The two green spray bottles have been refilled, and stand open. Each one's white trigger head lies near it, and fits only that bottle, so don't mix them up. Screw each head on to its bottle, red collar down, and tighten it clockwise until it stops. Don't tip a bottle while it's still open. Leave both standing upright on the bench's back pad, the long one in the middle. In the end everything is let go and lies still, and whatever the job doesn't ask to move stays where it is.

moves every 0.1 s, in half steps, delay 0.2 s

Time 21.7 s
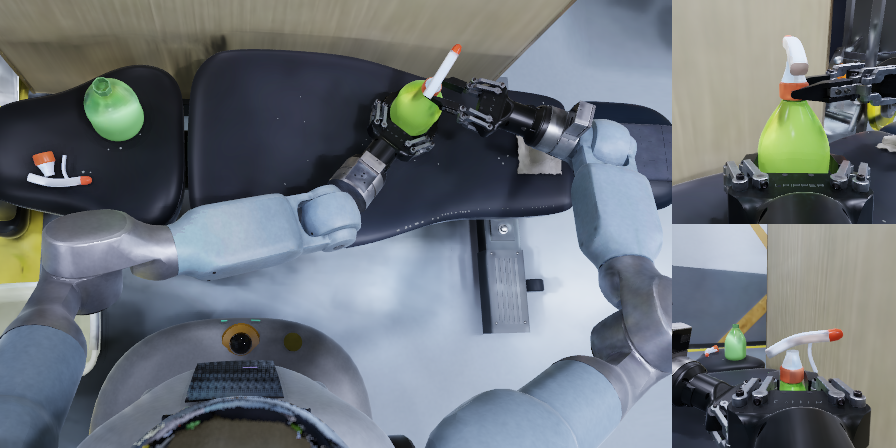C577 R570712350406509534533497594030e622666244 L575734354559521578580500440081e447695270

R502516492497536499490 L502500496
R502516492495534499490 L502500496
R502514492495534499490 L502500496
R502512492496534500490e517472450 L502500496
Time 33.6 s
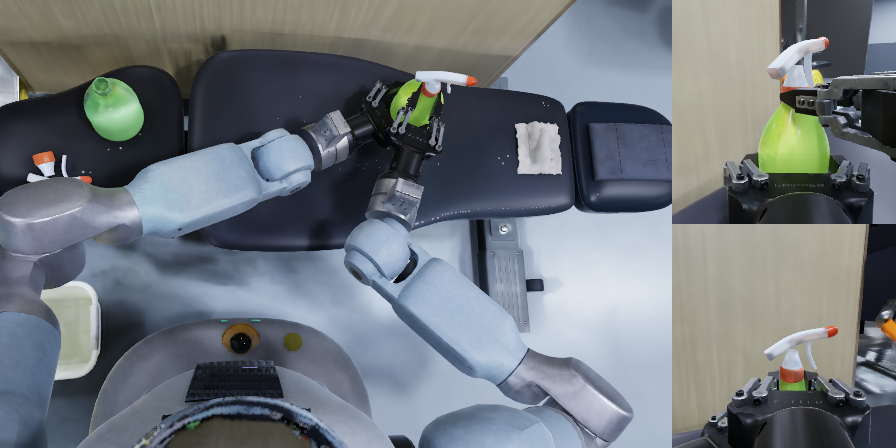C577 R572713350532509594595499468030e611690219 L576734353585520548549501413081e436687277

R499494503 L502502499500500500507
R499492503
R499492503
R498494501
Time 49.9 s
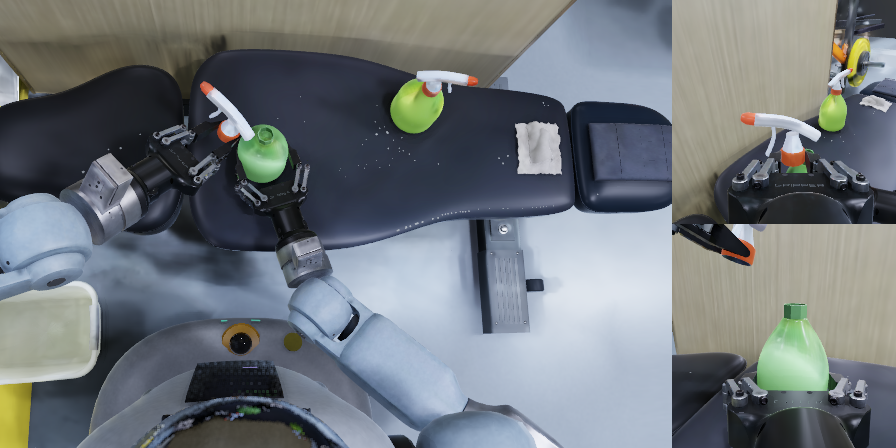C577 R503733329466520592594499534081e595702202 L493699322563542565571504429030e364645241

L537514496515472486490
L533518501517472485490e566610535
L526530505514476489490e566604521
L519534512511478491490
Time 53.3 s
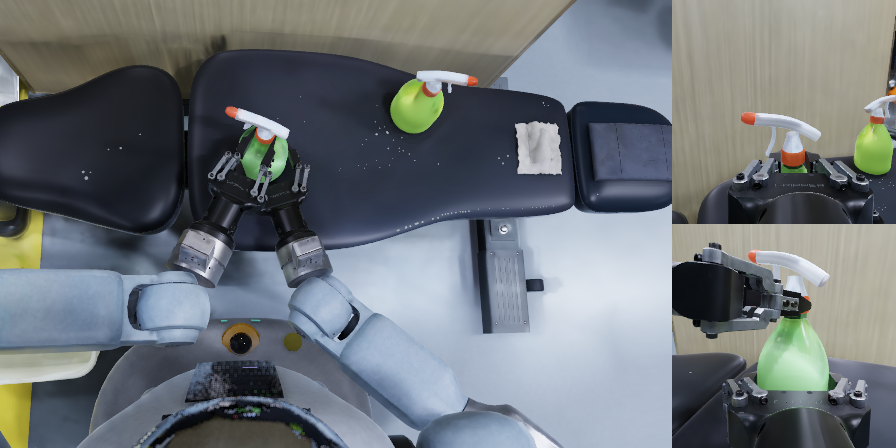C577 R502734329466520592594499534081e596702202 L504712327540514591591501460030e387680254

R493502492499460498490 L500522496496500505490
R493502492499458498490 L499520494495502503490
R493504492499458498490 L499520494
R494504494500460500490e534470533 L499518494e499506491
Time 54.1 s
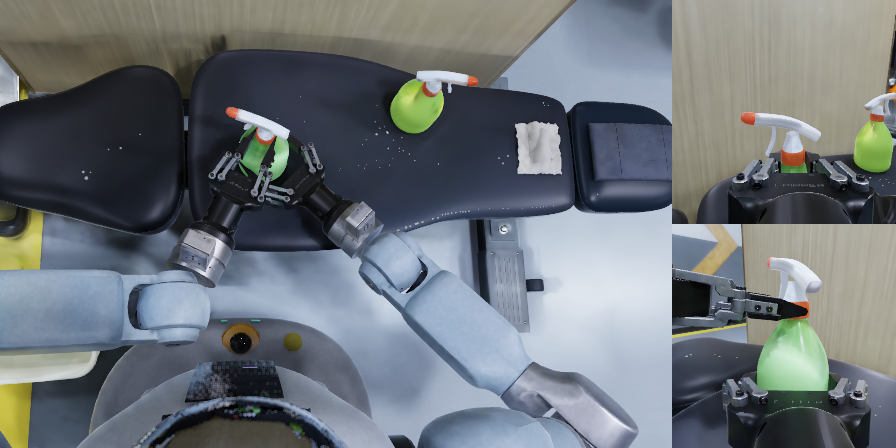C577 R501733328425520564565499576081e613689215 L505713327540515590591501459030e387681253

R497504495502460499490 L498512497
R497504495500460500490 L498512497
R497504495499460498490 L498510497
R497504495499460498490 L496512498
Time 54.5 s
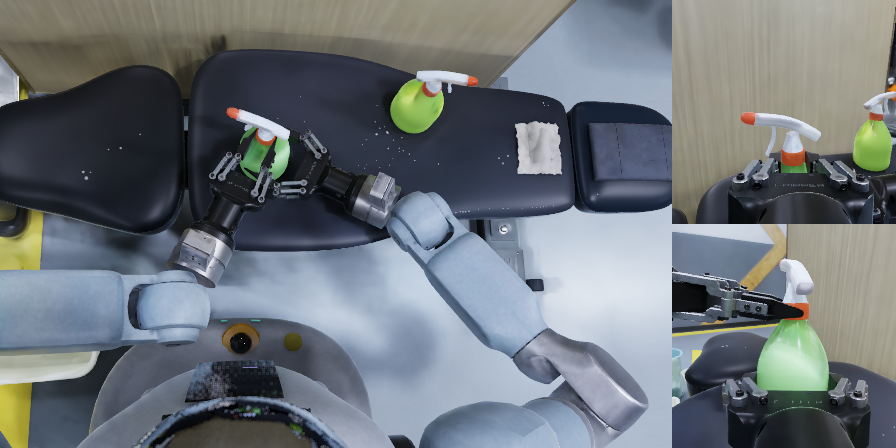C577 R500733326410520539540499592081e614686225 L505713327540515590591501459030e387681253

R497504495500462500490e467516562 L496512498
R498504497500462500490e459516564 L496510498
R497504499500478500490 L496510498
R497504502502494499490 L496510498
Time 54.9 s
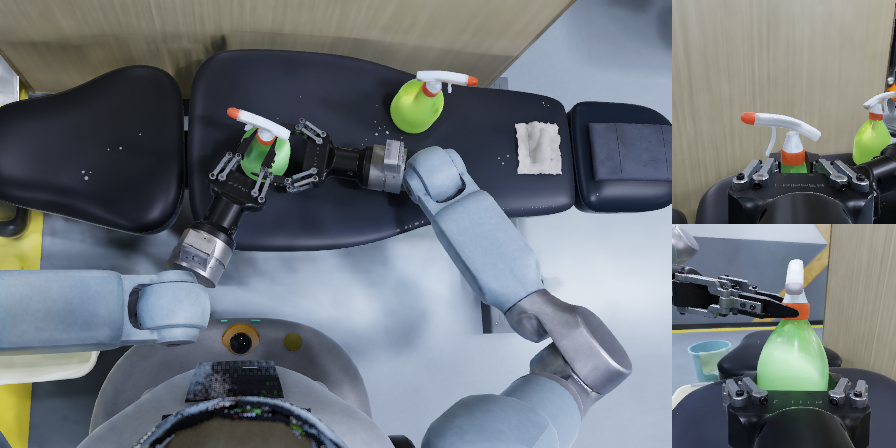C577 R500733325403520512512499599081e610687237 L505713327540515590591501459030e387681253

R497504502 L498510497
R498504501 L498510497
R498504501 L498510497
R497502502 L498510497
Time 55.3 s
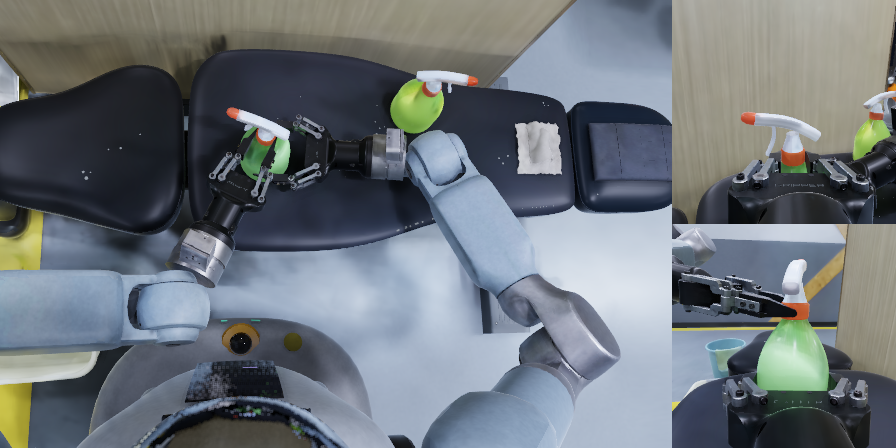C577 R500734325402520505505499600081e607688241 L505713327540515590591501459030e386680253

R497502502 L498510497
R498502501 L498510497
R498502501 L499508498499516503490
R497502502 L499510498499532503490
R497502502 L496508498499538503490
R497502502 L496508498499540503490
R497502502 L496510498499540503490
R497502502 L495510499499538503490e468458482
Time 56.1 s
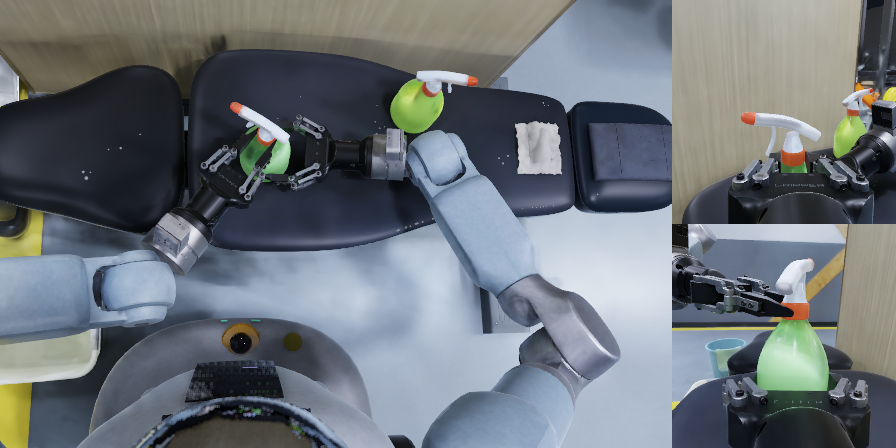C577 R500734325402520505505499600081e607688241 L506713326559515579580502440030e378670251

R497502502 L496510500499538503490e476468484
R497502502 L496510500499538503490
R497502502 L496510500499540503490
R498502501 L500500500500500500490
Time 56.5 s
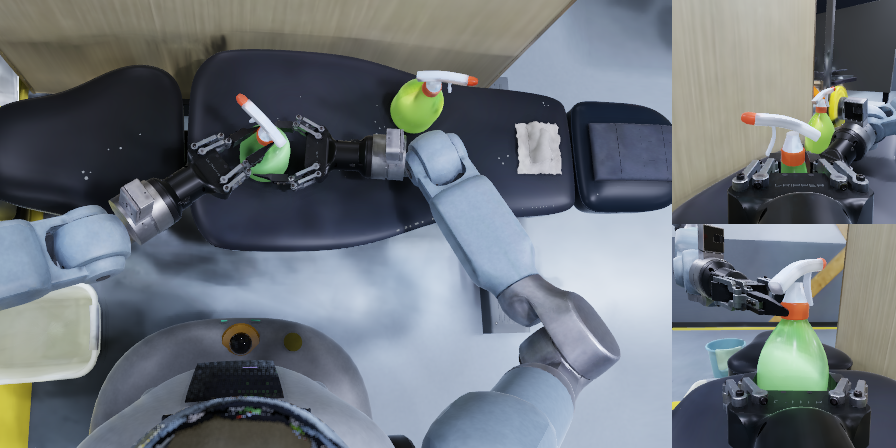C577 R500734325402520505505499600081e607688241 L506713326580515559559502419030e372662248

L500500500500500500490
R497504499 L502500492497508499490
L500500496501508502490
L501500495
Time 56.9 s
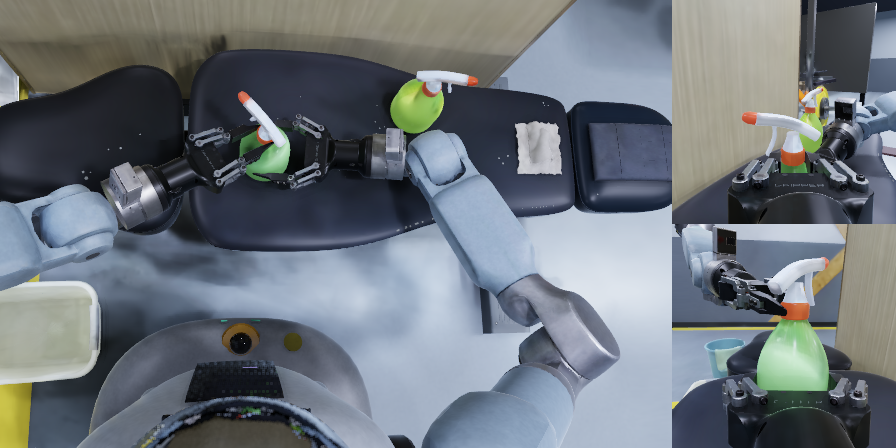C577 R500733325402520505505498600081e607688241 L506713326584515551552500415030e371660249

L502500496
L502500496
L502500496
L502502496500508500490
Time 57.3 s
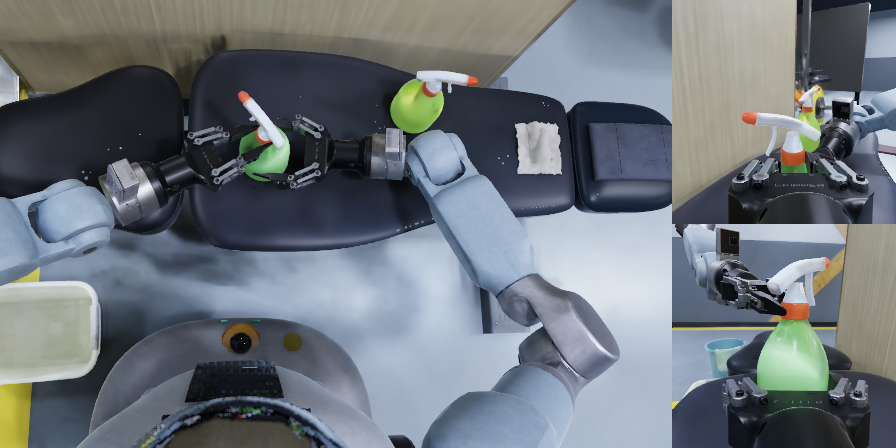C577 R499733325402520505505498600081e607688242 L506713326585515550551501414030e371659249

L502502496500514500490
L503502498500516500490
L500500500500500500490
L500500500500500500490
hold
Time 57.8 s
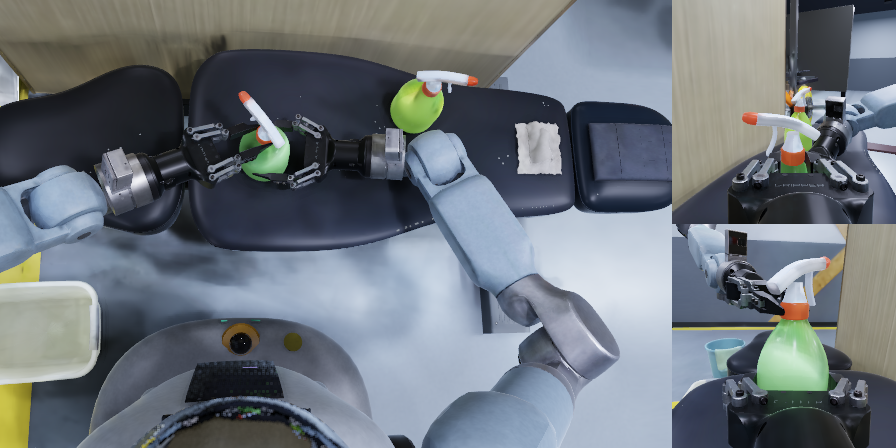C577 R499734325402520505505498600081e607689242 L506713326589515544544501410030e371658250

hold
hold
hold
R500502500500500500523 L502500499500500500514
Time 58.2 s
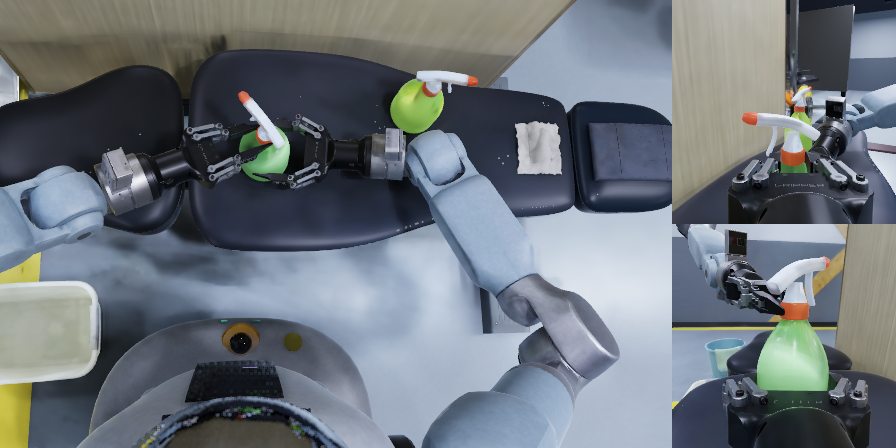C577 R499734325402520505505498600081e607689242 L506713326589515544544501410030e371658250

R501500502500500500523 L502500499500500500510
R529494499500500500521 L482496490500500500509
R557484498503500501508 L463486485
R575482501 L449478482
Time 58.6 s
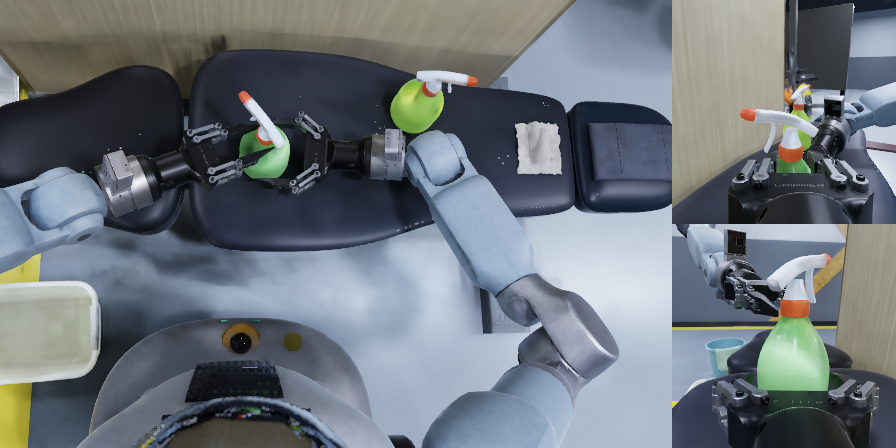C577 R500734325402520505505499600099e608688241 L505714325589516543544500410039e371658249

R566482500 L454474479
R544486499 L469476488
R535482500500500500500 L480476491
R532478499 L481474493
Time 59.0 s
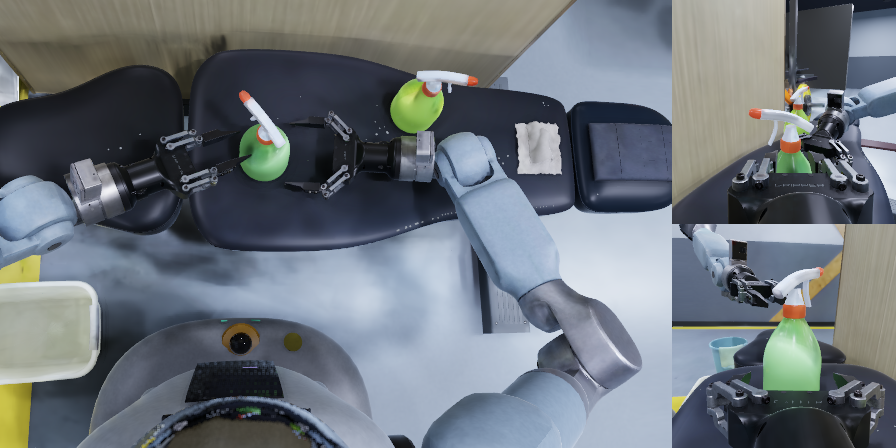C577 R512731324402521505505498600103e612684239 L496712320589516543544500410040e366653242

R532478502 L481476495
R523480503e508496490 L486478497
R516484500498500501500 L489480497
R514486501 L490482499
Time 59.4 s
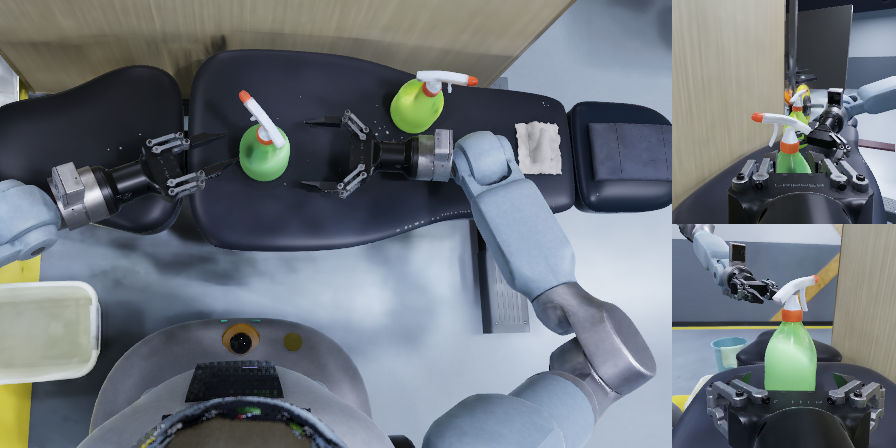C577 R518729324402521505505499600103e615682238 L492709318589516543544500410040e364650238

R513488499 L493482500
R513486502 L494484501
R512486500 L494484501e496502486
R512486500 L494484501e496502486
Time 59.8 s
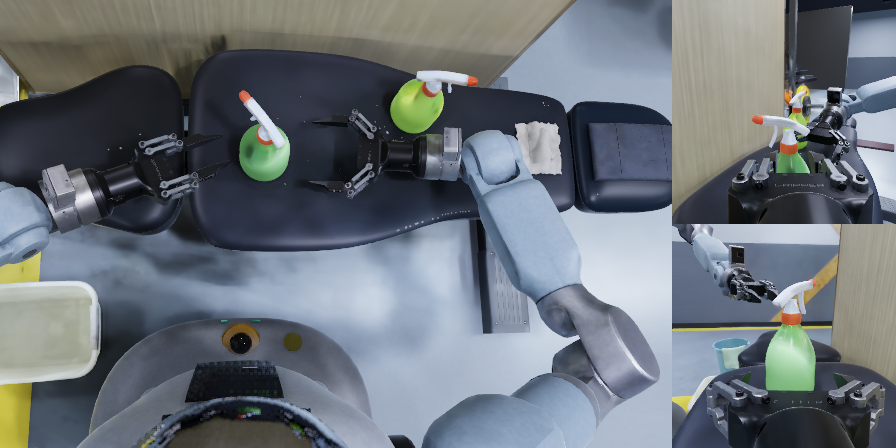C577 R521727324402521505505500600103e616681237 L490707317589516543544500410040e362648236

R510488501 L494488501
R505490501 L497490502
R503492501 L499492503
R503494501 L502492503
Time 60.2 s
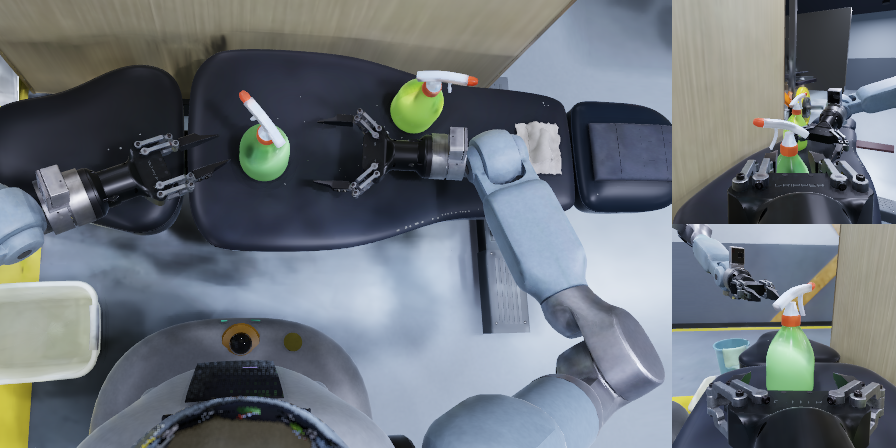C577 R522726323402521505505500600103e616680236 L489706317589516543544500410040e362648234

R503492501 L500492504
R500494500 L500492504
L500494504
L499496503
hold
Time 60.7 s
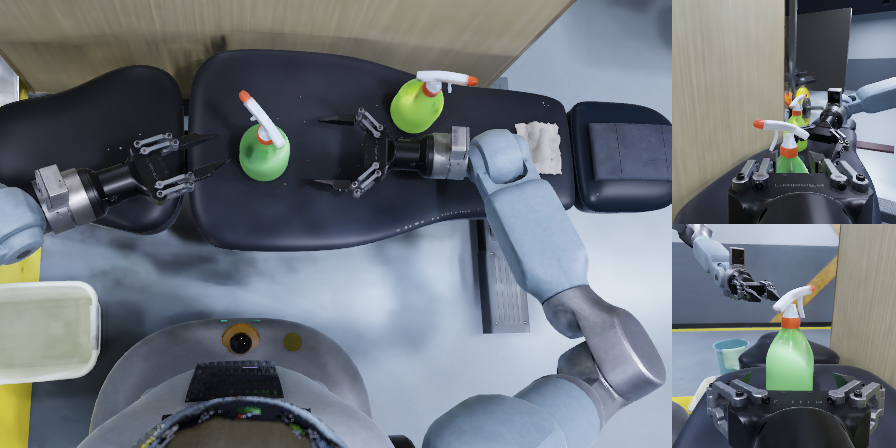C577 R523725323402521505505499600103e617680236 L489705317589515543544500410040e362648234

hold
hold
hold
hold
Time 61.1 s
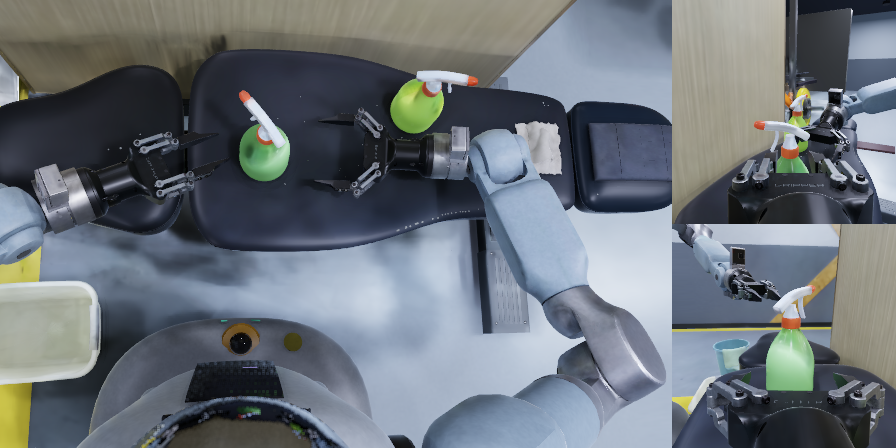C577 R523725323402520505505499600103e617680236 L489705317589515543544500410040e362648234

hold
hold
hold
hold
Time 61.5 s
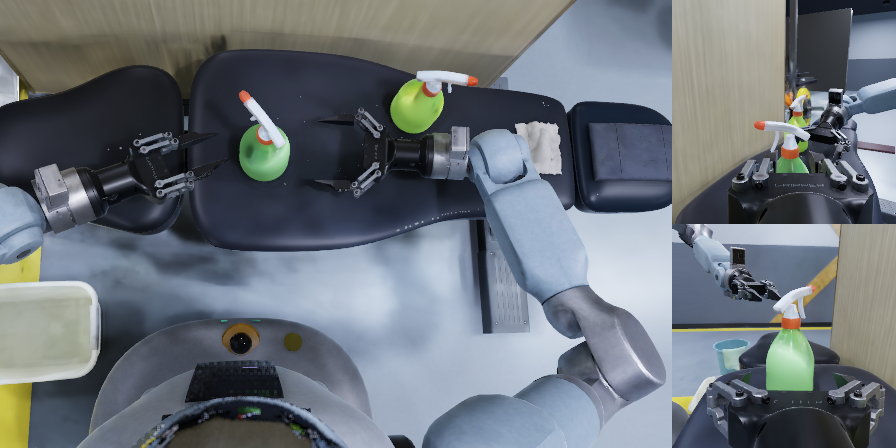C577 R523725323402520505505499600103e617680236 L489705317589515543544500410040e362648234

hold
hold
hold
hold
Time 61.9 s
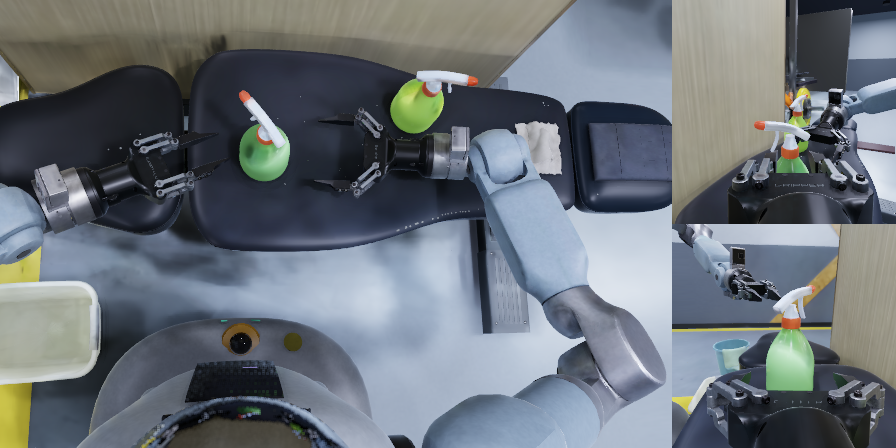C577 R523725323402520505505499600103e617680236 L489705317589515544544500410040e362648234

done
